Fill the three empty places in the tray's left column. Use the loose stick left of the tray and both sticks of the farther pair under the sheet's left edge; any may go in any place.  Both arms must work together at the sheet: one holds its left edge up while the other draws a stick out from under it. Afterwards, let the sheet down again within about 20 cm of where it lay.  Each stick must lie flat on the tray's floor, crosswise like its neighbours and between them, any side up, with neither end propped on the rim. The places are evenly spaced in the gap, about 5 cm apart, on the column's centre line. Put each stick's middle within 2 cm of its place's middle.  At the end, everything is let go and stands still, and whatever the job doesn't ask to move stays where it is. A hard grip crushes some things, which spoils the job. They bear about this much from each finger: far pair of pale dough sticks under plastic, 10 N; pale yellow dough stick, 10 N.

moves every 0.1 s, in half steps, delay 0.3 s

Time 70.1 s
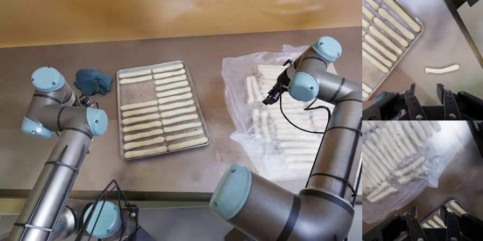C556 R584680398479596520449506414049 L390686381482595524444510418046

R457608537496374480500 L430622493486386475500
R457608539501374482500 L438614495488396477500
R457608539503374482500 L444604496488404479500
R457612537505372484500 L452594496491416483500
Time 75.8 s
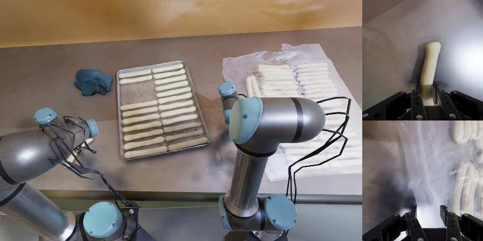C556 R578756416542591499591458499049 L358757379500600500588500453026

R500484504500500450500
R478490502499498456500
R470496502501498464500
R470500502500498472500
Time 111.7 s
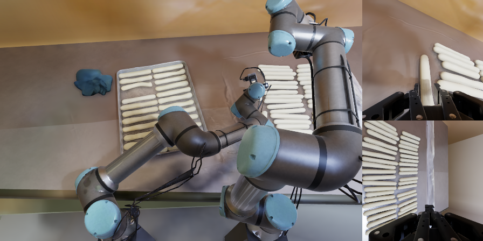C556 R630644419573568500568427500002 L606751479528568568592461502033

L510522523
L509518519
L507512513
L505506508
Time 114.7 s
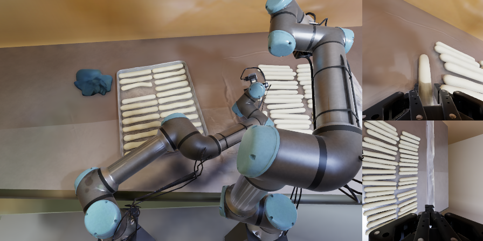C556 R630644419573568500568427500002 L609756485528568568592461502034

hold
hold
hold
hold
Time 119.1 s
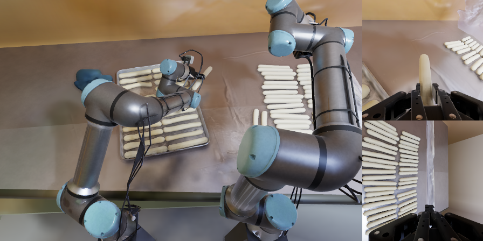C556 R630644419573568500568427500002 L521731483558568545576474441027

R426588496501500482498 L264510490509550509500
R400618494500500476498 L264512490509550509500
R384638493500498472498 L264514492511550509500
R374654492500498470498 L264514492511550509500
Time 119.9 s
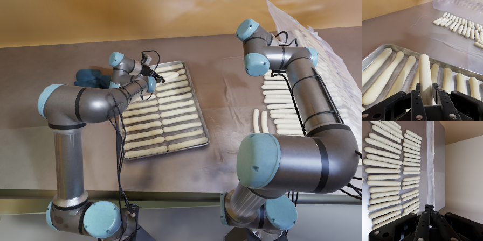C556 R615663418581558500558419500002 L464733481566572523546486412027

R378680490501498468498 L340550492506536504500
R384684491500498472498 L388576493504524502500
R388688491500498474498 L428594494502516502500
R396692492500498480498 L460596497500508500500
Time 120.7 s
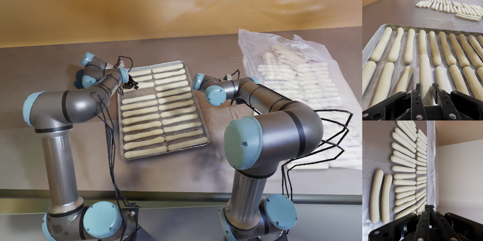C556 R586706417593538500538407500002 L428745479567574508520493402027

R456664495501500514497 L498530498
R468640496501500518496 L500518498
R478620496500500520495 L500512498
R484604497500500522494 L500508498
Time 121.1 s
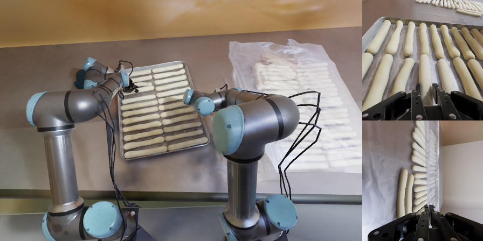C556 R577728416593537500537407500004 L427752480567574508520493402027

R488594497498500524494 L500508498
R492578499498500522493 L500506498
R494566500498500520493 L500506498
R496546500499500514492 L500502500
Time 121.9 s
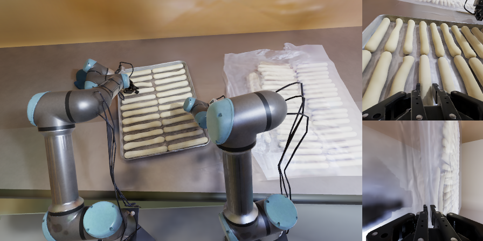C556 R573751416586552500552414500008 L427754479567574508520492402027

R500504498
hold
hold
hold
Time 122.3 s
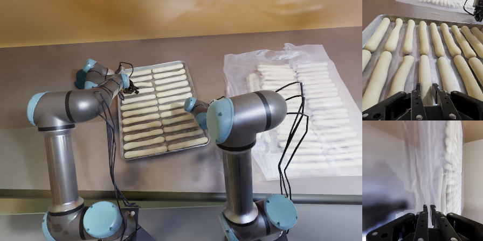C556 R572752416585553500553415501009 L427754479567574508520492402027

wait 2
R492500499500500500517 L496492500502500500506
R482500501502500502517 L490484499502500500506
R460494499501500510517 L486462499502500500506
R438490499501500516517 L480440496500500500506
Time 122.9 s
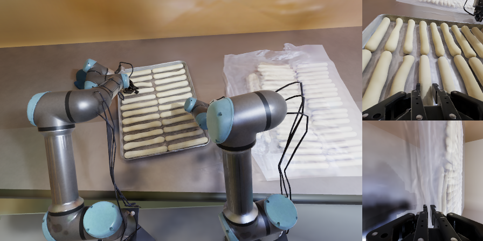C556 R572753416585553500553415501009 L426754479567574508520492402027

R434462499500500526509 L478404496
R436434499501500534500 L476376498
R448396500501498542500 L480352498
R458368501500498550500 L484334499
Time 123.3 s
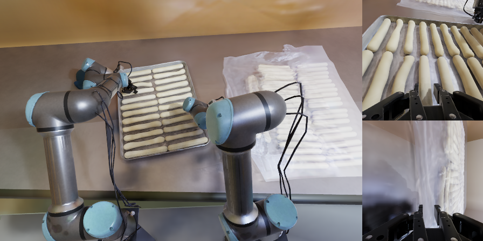C556 R569753415583556500556417500026 L425751479567574508520492402033

R470362500500498548500 L490340499
R476366500500500546500 L494350498
R482390501501500536500 L498380498
R488414501502500528500 L500406498
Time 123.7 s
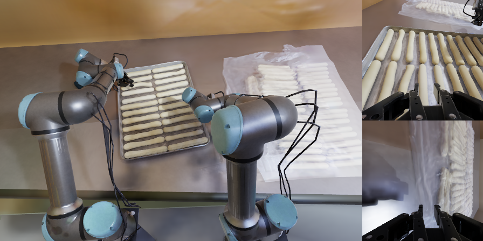C556 R562743415572569500569428501026 L422736479567574508520492402033

R492442501501500518500 L500438498
R496464500501500510500 L500460500
R498478500 L502476500
R500486500 L502484500
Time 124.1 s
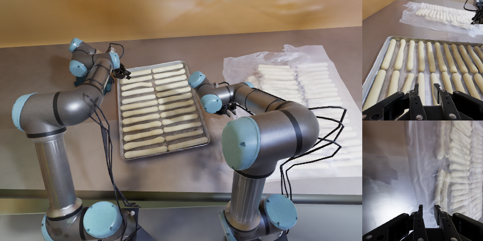C556 R560729415560580500580440500026 L421721479567574508520492402033

R500492502 L502488500
R500494502 L502490500
R500494502 L502492500
R500496502 L502494500
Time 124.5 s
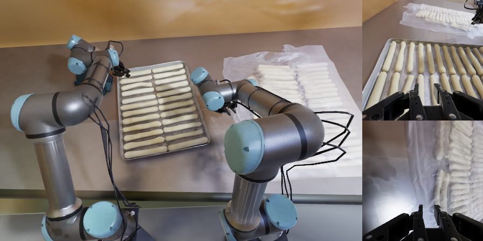C556 R559726415557582500582443500026 L421718479567574508520492402033

hold
hold
hold
hold
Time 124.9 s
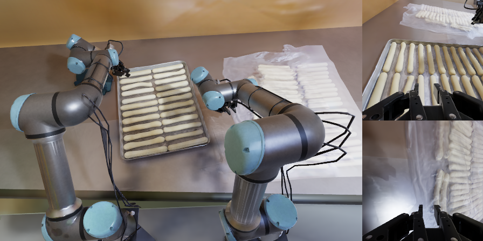C556 R559726415557582500582443500026 L421717479567574508520492402033

hold
hold
hold
hold
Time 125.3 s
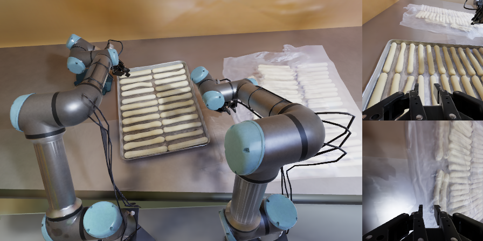C556 R559726415557582500582443500026 L421717479567574508520493402033

hold
hold
hold
hold
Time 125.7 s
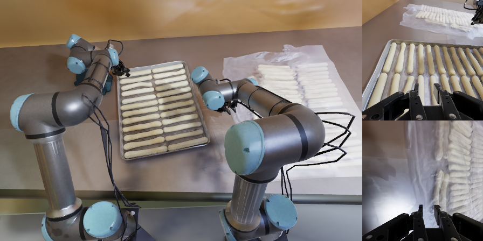C556 R559725415557582500582443500026 L422717479567574508520493402033

hold
hold
hold
hold
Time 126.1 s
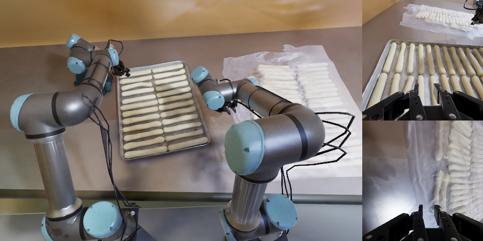C556 R559726415557582500582443500026 L422717479567574508520493402033

done
